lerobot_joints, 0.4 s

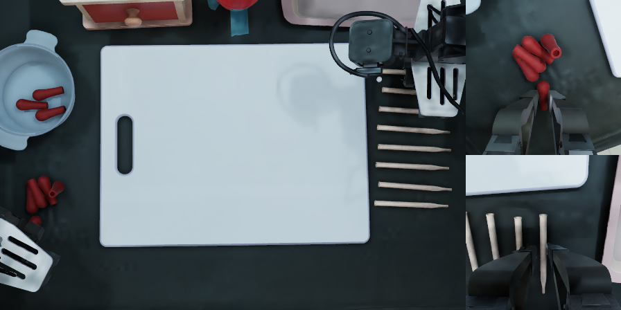R joints -7 -12 58 -2 41 -1, 26 -264 17, 0 3 -100, 100 -8 0, 5. L joints -41 1 44 1 45 76, -176 251 18, -1 -1 -100, -47 -89 1, 10. Camera -129 -5 714, 7 -2 -100, -2 -100 2
{"right_j1.pos": -7.4, "right_j2.pos": -12.1, "right_j3.pos": 58.1, "right_j4.pos": -1.8, "right_j5.pos": 41.0, "right_j6.pos": -1.2, "right_grip.pos": 8, "left_j1.pos": -40.9, "left_j2.pos": 0.9, "left_j3.pos": 43.7, "left_j4.pos": 1.2, "left_j5.pos": 44.6, "left_j6.pos": 76.0, "left_grip.pos": 16}

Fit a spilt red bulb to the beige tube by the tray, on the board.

{"right_j1.pos": 7.2, "right_j2.pos": -37.7, "right_j3.pos": 61.9, "right_j4.pos": -5.9, "right_j5.pos": 35.4, "right_j6.pos": 25.8, "right_grip.pos": 0, "left_j1.pos": -30.6, "left_j2.pos": -17.0, "left_j3.pos": 49.0, "left_j4.pos": 2.9, "left_j5.pos": 38.8, "left_j6.pos": 76.6, "left_grip.pos": 0}
